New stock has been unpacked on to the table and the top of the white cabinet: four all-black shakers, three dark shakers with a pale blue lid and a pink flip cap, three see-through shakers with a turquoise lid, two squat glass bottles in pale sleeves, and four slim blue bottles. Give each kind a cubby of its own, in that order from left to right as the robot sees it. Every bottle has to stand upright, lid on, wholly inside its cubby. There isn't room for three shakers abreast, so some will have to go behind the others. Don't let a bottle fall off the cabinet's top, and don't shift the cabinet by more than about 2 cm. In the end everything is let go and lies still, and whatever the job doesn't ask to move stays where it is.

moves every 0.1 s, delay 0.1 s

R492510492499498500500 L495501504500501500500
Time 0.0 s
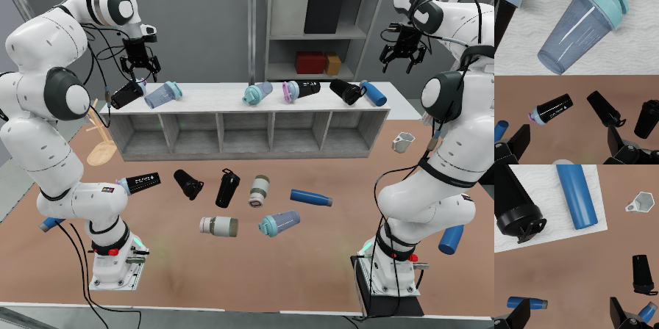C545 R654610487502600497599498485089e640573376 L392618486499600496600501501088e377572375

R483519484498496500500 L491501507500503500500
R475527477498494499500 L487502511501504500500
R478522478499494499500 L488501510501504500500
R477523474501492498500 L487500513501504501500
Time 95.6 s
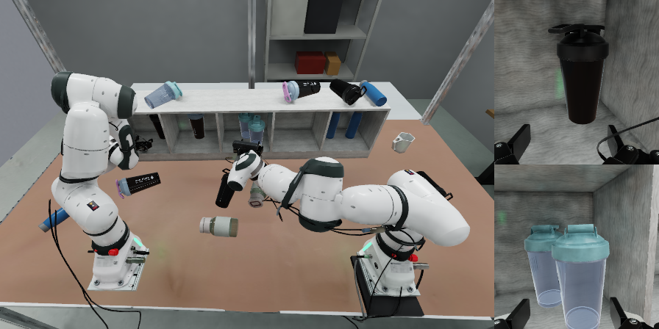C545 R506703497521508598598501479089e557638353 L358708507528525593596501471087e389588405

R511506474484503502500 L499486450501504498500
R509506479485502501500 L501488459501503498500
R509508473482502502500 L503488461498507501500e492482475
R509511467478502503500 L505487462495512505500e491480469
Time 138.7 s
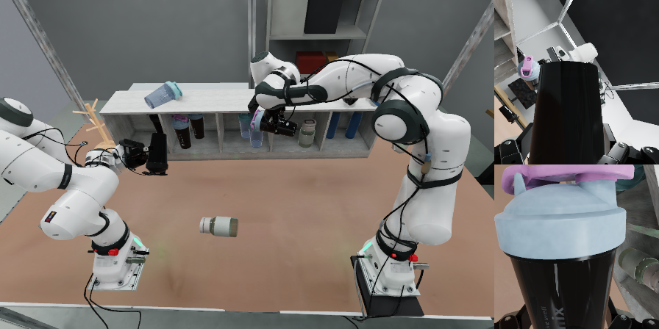C545 R539665468530594515541473587077e603581376 L404674445589455499461425446077e313606386

R488524472498510503490 L479519532473485492490
R488525472498510503490 L479520531473485492490
R487526473498510503490 L479521530473486493490
R487526473499509503490 L478522529474486493490
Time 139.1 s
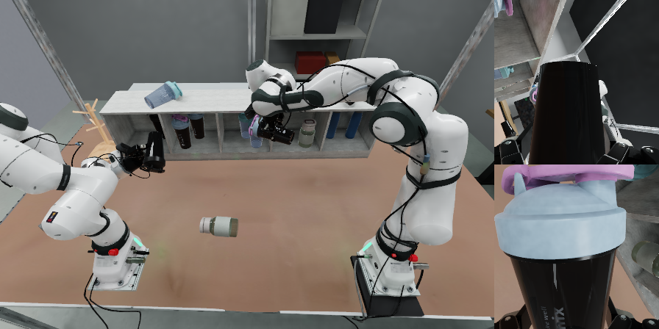C545 R536670462532594511549473583077e601582375 L397678453585453522462415463077e310608382

R487527474499509503490 L477523528474486494490e492505485
R487527474499509504490 L476523527473486494490e494501485
R487527475499508504490 L474523525473486494490
R488527475500508504490 L474522524473487494490
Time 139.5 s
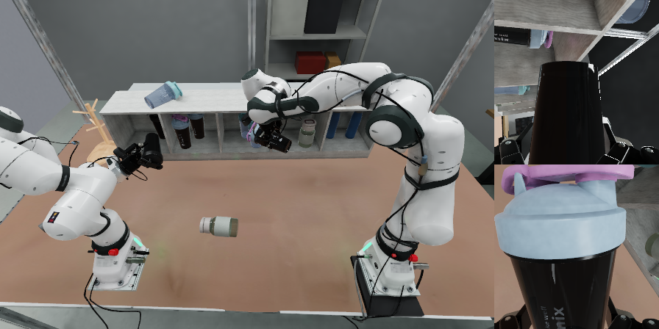C545 R533677456534594509556473578077e599583375 L390683461579457544461410481077e308608379

R488527475500508504490 L474522522473488494490
R488528474500508504490 L474523520473488495490
R488528474499508504490 L474522518473489495490
R489527474499508504490 L473522516473489495490
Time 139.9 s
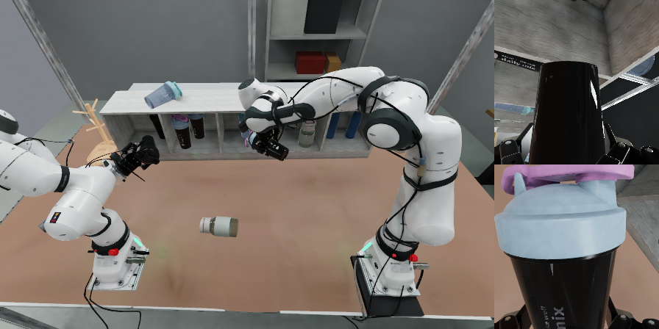C545 R530683451534594508561472574077e597584374 L381689469569464563455411499077e308607375

R489527474500508503490 L472521514473489495490e517474490
R490527475500508503490 L471520512474489494490e518474490
R489527474500507503490 L471519510474489493490
R490527474500507504490 L470519508475489492490
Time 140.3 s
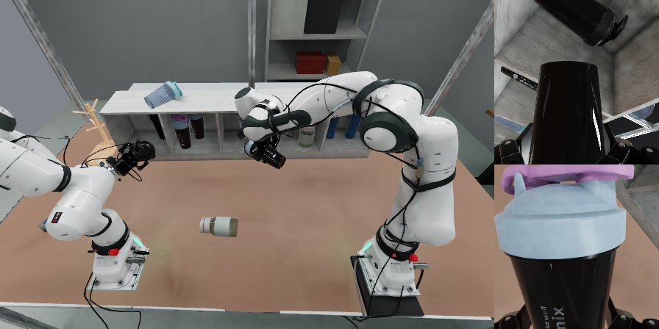C545 R527690446535594507566471569077e594585373 L372694474560477577447417517077e311602373

R490527474500507504490 L471518507475488491490
R491527474500507504490 L471517506476488490490
R491526474499507503490 L472515505477488489490e522476494
R492526474499507503490 L472515503478488488490e522477494
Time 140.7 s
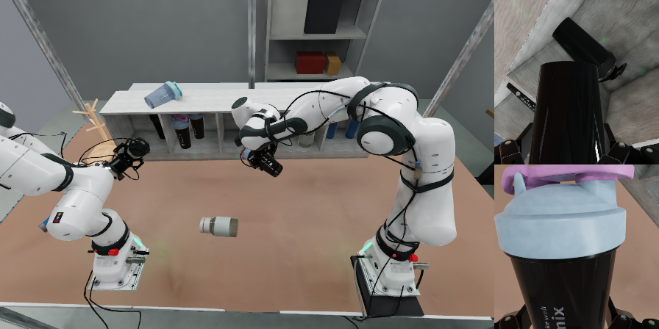C545 R525697440535594506570470565077e592586372 L363698478549490587435429528077e316596371

R491527474500507503490e497501498 L472513502479487487490
R491527474500507503490 L473512501480486486490
R492527474500507503490 L475511500481485485490
R494526476500507503490 L477510499482485485490
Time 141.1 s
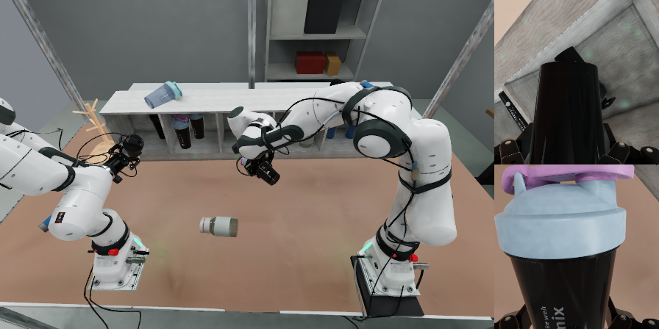C545 R522704434536593505573469560077e589588372 L354701480537501593421447532077e320591369

R494526477500507503490 L479509498483485484490
R494525476500507503490 L480509498484485484490e523482497
R494525474500507503490 L482508498485484484490e522483497
R493525474501507503490 L483507498487483484490
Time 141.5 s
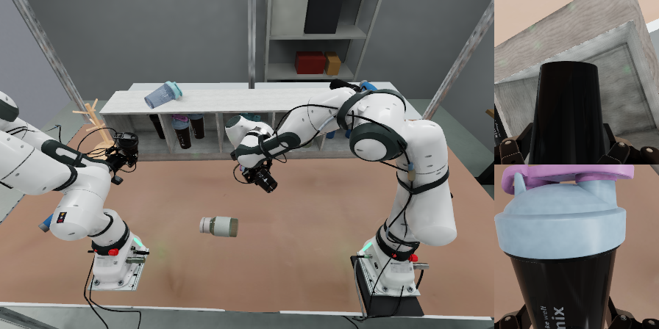C545 R520711430536593505576468556077e587590371 L348703481524510597409467526077e325587368

R495519478500505503490 L488505497490487489490
R496518480500505502490 L491505496492489490490
R497516482500505502490 L492505497493489490490
R497515483500505503490 L492505498493489491490
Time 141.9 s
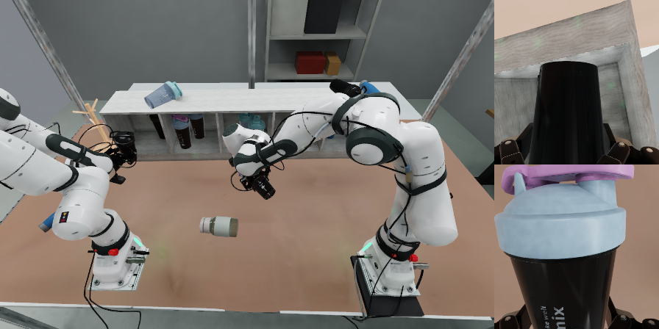C545 R518716425537593505578466552077e584592370 L345703481513516598403483515077e329584367

R497513484500505503490 L494505498494491493490
R498512485500505503490 L495504498495492494490
R499511486500505502490 L495504498495492494490
R499511486500505502490 L495504498495492494490
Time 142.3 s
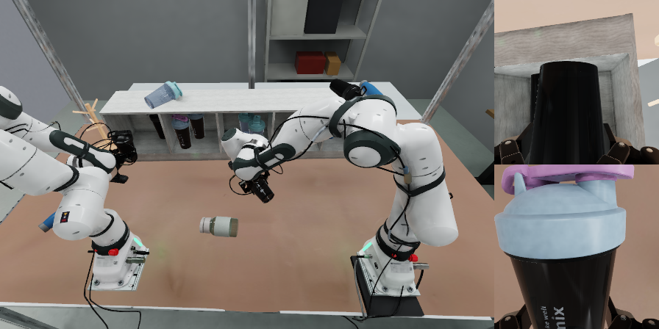C545 R517719423537593505580465550077e583593370 L344703482506519598401492507077e331583367

R499512486500505502490 L496504499495492494490e504497498
R498512487501505502490 L496504499495492494490e503498497
R498510488500504503490 L496504499496493496490
R498508490500503503490 L497504498497495498490
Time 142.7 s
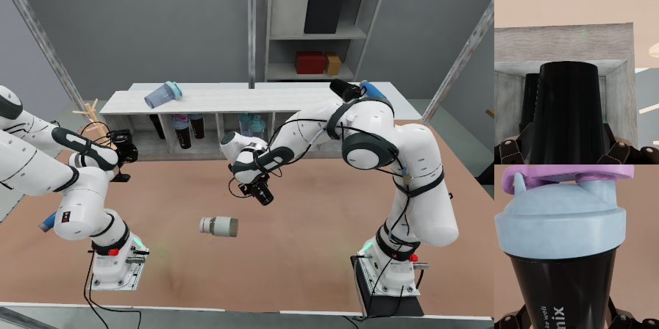C545 R517721421538592505581464547077e582594369 L343704482500522598400498501077e332582367

R499505491499503503490 L498504498498497499490
R500504492499503503490 L498504499
R500503492499503503490 L498503499
R500503492499502503490 L498503500
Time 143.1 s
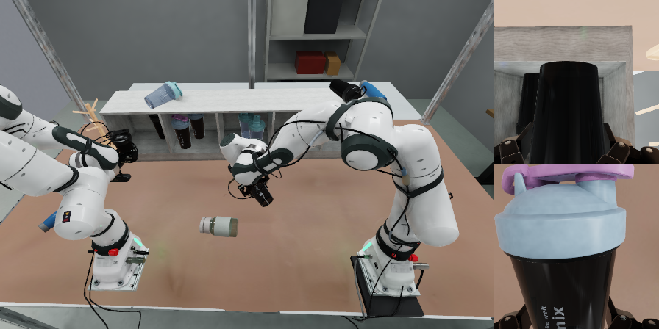C545 R516722421538592505581464546077e581595369 L343704482498523597400500498077e332582366

R501502494 L499503500
R503501495 L500502500
R503499497
R503497499
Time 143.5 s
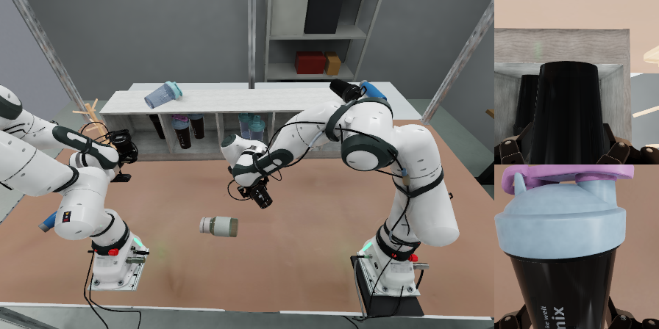C545 R516724419536593504583466545077e581595368 L343704481497524597400501497077e332582366

R502496500
R502495500
R501497500
R501498499
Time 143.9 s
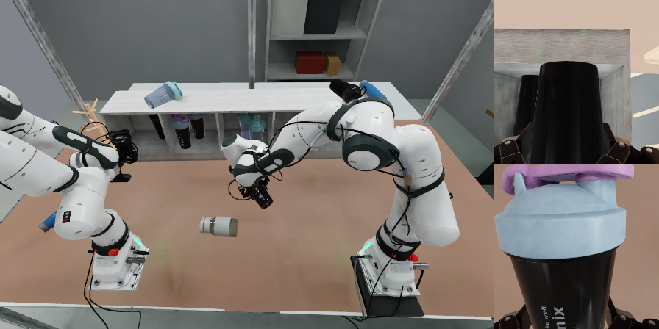C545 R516723419536593504583466545077e581594368 L343704481497524597400501497077e332582366

hold
hold
hold
hold
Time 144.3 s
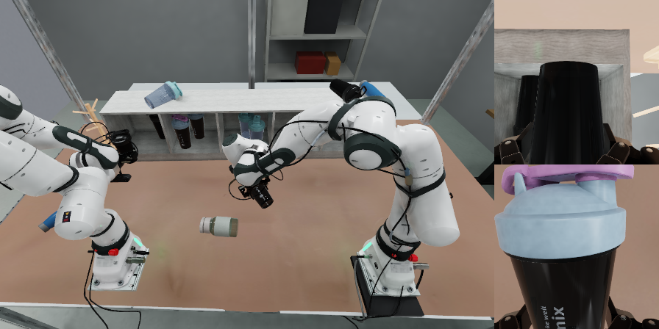C545 R517722419536593504583466545077e582593368 L343704481497524597400500497077e332582366

hold
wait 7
R499505501 L499500515
R499509501 L499500530
R499510501 L499500532501501500490
